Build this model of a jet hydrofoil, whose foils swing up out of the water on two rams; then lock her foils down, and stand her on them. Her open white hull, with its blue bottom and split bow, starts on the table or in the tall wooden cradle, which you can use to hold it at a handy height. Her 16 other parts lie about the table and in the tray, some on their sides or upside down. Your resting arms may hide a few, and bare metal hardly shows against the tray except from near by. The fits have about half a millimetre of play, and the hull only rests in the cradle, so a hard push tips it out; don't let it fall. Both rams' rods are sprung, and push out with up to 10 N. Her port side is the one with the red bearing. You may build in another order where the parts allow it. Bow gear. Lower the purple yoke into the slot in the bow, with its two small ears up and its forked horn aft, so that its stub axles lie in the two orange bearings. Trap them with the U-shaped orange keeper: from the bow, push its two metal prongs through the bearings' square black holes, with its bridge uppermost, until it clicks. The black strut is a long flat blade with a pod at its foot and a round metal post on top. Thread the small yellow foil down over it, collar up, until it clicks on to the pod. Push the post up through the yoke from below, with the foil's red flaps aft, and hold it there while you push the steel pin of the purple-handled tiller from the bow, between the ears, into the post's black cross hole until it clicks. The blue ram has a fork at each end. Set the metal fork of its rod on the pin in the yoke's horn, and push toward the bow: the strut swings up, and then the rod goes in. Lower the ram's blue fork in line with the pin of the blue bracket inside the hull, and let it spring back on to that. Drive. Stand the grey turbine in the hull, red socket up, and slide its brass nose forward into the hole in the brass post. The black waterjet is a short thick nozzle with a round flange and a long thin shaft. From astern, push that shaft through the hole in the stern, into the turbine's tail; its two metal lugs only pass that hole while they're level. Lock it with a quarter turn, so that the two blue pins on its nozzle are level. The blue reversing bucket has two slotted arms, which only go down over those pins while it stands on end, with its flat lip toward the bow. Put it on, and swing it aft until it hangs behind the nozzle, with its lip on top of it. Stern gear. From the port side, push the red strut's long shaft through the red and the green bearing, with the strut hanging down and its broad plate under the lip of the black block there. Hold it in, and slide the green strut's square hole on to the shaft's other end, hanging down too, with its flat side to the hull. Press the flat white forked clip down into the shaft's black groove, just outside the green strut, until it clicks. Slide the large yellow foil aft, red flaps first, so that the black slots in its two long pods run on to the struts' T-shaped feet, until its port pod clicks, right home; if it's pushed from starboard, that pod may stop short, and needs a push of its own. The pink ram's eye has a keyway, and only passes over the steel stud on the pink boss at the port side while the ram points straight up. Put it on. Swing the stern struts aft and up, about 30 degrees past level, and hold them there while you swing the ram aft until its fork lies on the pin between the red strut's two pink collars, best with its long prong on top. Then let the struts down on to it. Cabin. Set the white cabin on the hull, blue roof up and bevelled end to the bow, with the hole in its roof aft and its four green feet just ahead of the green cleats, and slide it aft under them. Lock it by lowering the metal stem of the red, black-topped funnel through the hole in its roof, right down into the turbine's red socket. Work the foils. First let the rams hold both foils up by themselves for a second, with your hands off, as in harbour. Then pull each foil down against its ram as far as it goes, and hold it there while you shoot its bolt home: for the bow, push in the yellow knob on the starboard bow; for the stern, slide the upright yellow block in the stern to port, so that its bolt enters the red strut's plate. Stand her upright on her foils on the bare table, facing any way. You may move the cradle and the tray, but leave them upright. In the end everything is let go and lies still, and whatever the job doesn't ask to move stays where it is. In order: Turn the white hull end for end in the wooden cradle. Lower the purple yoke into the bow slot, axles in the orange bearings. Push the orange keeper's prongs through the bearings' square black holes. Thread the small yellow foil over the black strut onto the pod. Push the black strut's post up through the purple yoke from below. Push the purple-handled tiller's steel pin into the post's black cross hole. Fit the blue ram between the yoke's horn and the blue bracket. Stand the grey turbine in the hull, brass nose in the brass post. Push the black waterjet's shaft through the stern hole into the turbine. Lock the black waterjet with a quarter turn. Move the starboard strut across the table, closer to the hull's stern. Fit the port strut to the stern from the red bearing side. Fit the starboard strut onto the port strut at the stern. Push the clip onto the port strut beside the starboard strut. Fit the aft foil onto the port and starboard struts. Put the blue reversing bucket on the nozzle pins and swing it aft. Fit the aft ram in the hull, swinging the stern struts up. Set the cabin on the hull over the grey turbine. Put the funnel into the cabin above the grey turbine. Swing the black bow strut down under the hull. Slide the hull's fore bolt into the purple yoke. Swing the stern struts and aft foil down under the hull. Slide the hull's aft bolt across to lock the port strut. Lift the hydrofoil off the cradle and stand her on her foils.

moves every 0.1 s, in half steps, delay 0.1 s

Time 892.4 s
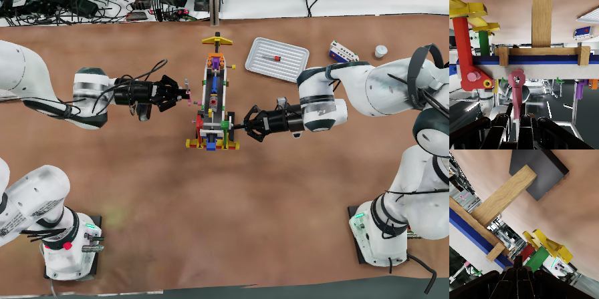C565 R508756394406535503522566428000e612637339 L471732411600500496504500600013e359642349

L505498502499502498490
L503498503
hold
hold
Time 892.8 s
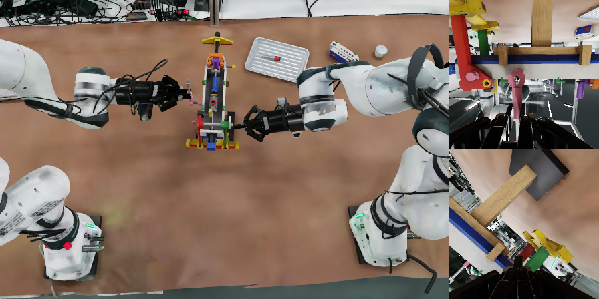C565 R508756394406535503522566428000e612637339 L472731411600499496504500600013e358643350

hold
hold
L501504497
L503506497
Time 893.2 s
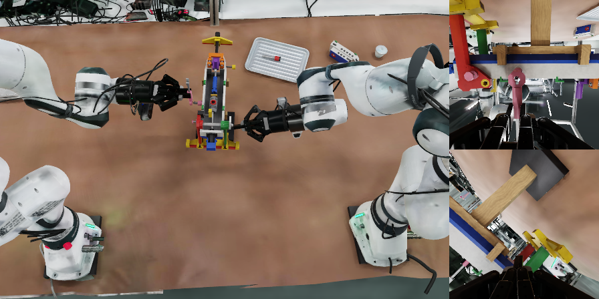C565 R508756394406535503522566428000e612637339 L472731411600498496504500600013e358643351

L502504495
L500502496
hold
hold
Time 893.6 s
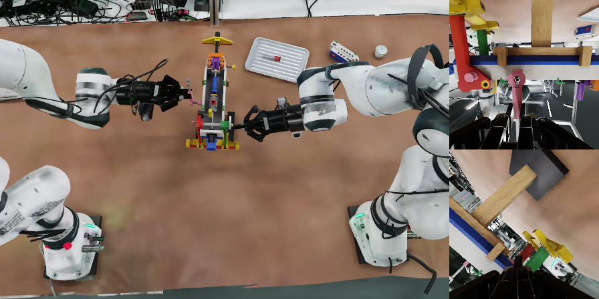C565 R508756394406535503522566428000e612637339 L473732411600499495505501600013e358643351

hold
L499502498
L501502497
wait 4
L504500498
L504500498
L506500498
L506500500
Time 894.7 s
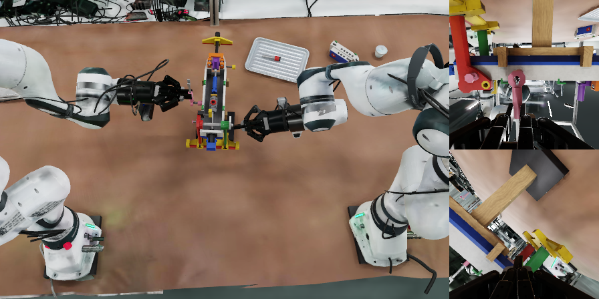C565 R508756394406535503522566428000e612637339 L473732411600499495505500600013e358643351

L506500500
L508498499
L508498499
L508496499
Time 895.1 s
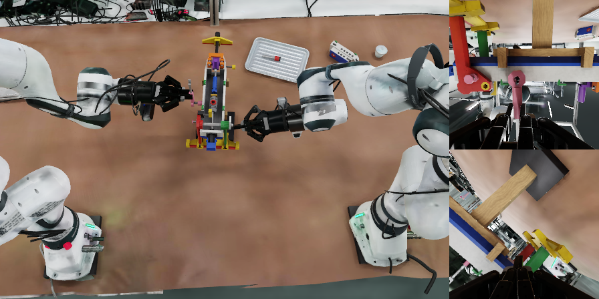C565 R508756394406535503522566428000e612637339 L474732411600499495505500600013e358644352

L508496499
L506496500
L506496498
L504496498
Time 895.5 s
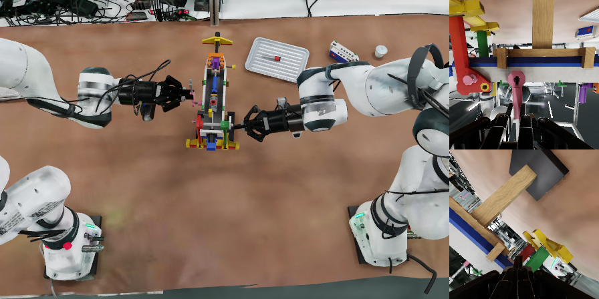C565 R508756394406535503522566428000e612637339 L474732411600500495505500600013e358644352

L504496498
L504496498
L504496498
L502496499
L504496498
L508496499
L510496498
L513496499
L513496499
L513496499
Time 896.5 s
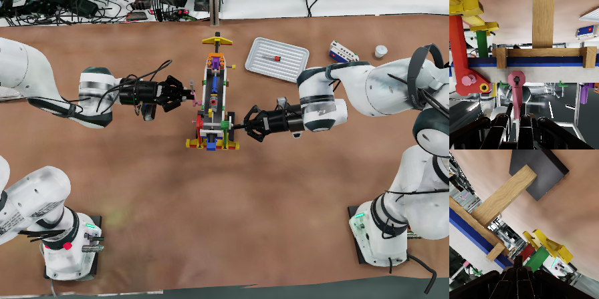C565 R508756394406535503522566428000e612637339 L475732411600500494506500600013e358644352

L513496499
L513496499
L508496499
L506496500
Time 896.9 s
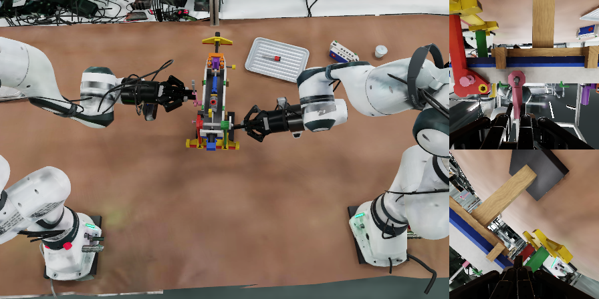C565 R508756394406535503522566428000e612637339 L476732411600500494506500600013e358644353

L506496500
L504496500
L504496500
L504496500
L504496500
L504496500
L504496498
L504496498
L502496499
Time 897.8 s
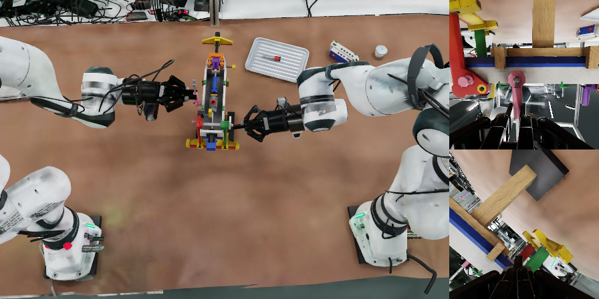C565 R508756394406535503522566428000e612637339 L477732411600499494506500600013e358645353

L499496498
L499496498
R485508500 L499496498
R473514498 L499496498
R466518497 L499496498
R459522500 L499496498
R458524502 L499496498
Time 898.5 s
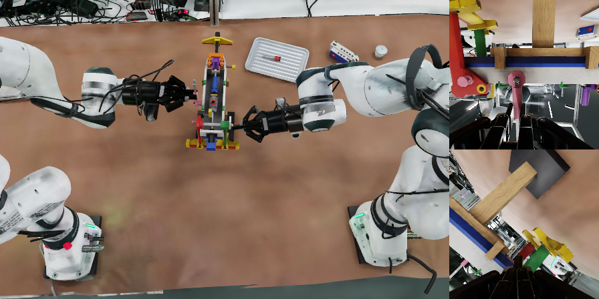C565 R507756393406534502522566429000e611637339 L477732411600499495505501600013e358645353

R458524504 L499496498
R461524505 L499496498
R463522504 L499496498
R463520504 L499496498
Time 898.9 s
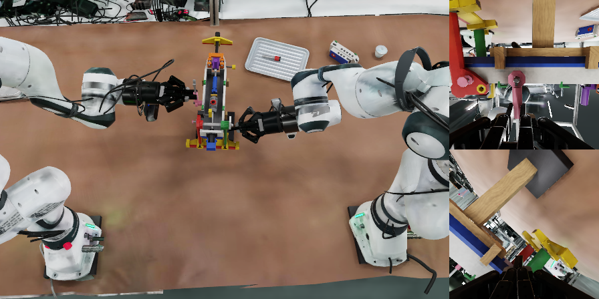C565 R503758393406534502523567429000e607638339 L477732411600499495505500600013e358645353

R462518502 L499496498
R468516502 L499496498
R475514502 L499496498
R478512500 L499496498
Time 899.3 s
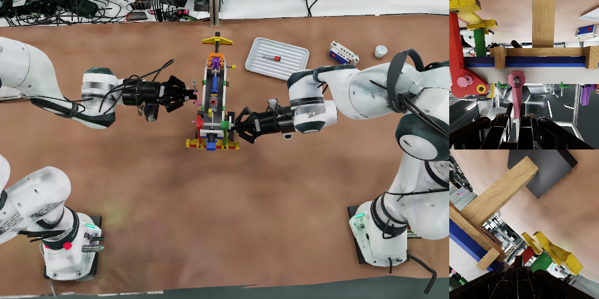C565 R501759393406534502523567429000e604639339 L477732411600499495505500600013e358645353

R481512501
R483510500
R482510499
R482510499
R482510499
R482510499
R482510499
R484510498
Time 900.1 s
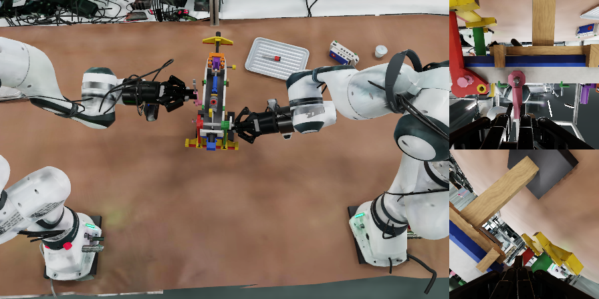C565 R500759393406534502522567429000e604640339 L477732411600498495505500600013e358644353

R487510501
R494508502
R500504504
R502500504
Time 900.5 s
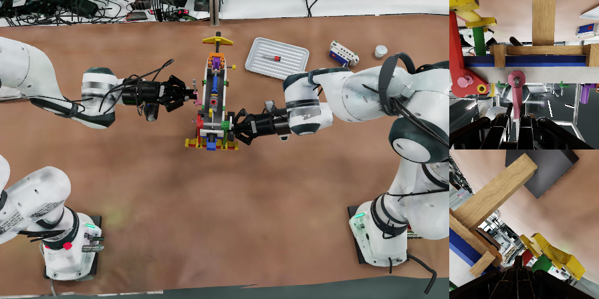C565 R498761393406534503522566429000e601641339 L477732411600498495505500600013e358644353

R503496503
R503496503
R503496503
R503496503
R503496503
R503496503
R503496503
R503496503
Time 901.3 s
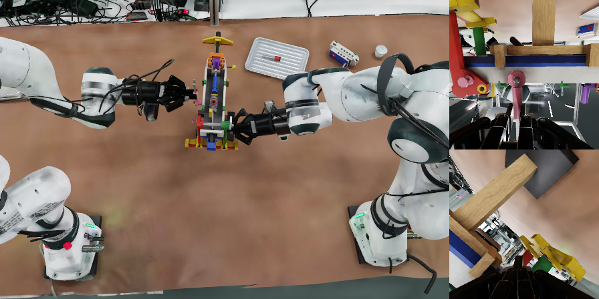C565 R498761393406535503522566429000e601641339 L477732410600499495505500600013e359644353

R503496503
R503498503
R505498502
R505498502
R504496500
R504496500
R503496501
R503496501
R503496501
R503496501
R504496500
R503496501
R503496501
R503496501
R503496501
R503496501
R503496501
R503496501
R503496501
R503496501
R502496499
R502496499
R501496497
R501496497
R501496497
R501496497
R501496497
R501496497
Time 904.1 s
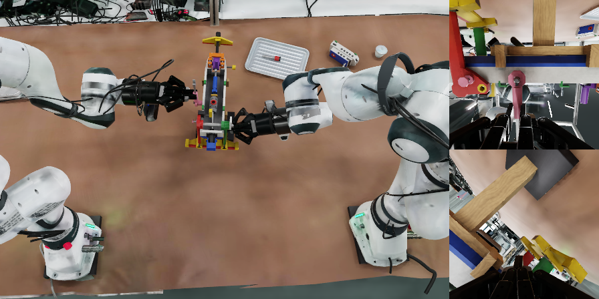C565 R498761394406535503522566428000e601641339 L477732410600499495505500600013e359644353

hold
R503500497
R503502497
R502506480
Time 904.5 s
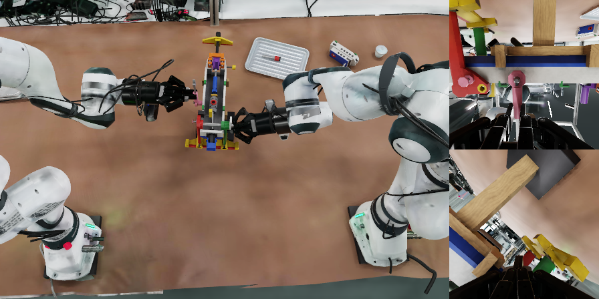C565 R498760394406534503522566428000e601640339 L477732410600499495505500600013e359644353

R503512460
R503512443
R502510430
R501502424
R503492423506498500500
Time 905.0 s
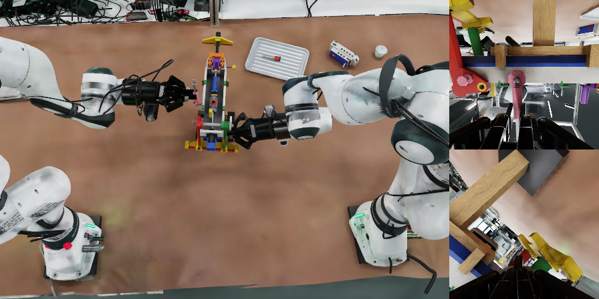C565 R497762388406535503521565427000e602640338 L477732410600499495505500600013e359644353

R504484425507498501500
R505476427507498501500
R505470429505498502500
R505466433
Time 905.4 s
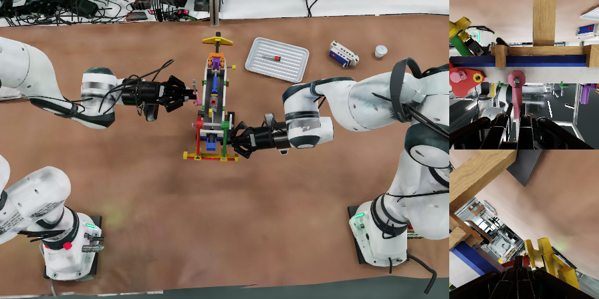C565 R497760379406535504521565427000e607638336 L477732410600499495505500600013e359644353

R505458438
R506454439504496500500
R505446444505496502500
R502440447505496502500
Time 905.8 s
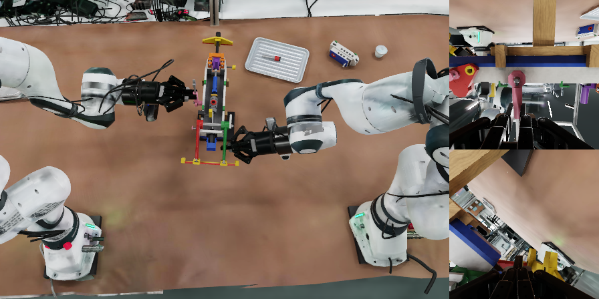C565 R497755373407535504522565427000e613636334 L477732410600499495505500600013e359644353

R503436454505498502500
R501432461505498502500
R502428467506496504500
R501424476506496504500
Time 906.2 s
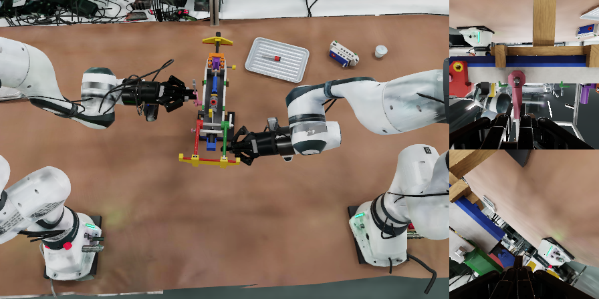C565 R497747369407536504522565427000e622634333 L477732410600499495505500600013e359644353

R500424485504496505500
R499424492504496505500
R497442493503496503500
R494462491503494503500
